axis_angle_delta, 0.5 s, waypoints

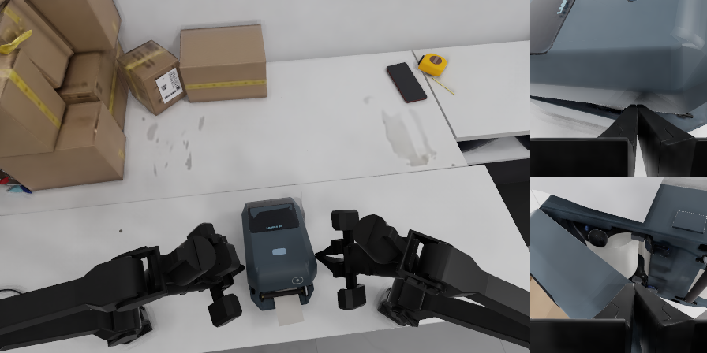R 97 -120 159, 29 64 -72, -93 1 -37, 0. L 78 51 167, 21 -66 -72, -95 -32 1, 0. Camera -81 3 851, 48 -2 -88, -6 -100 -1

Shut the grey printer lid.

right position: -1.4 0.0 -2.4; rotation: 0.34 0.18 0.92 2.1
left position: -1.1 -0.3 -2.3; rotation: -0.50 -0.31 -0.81 1.2
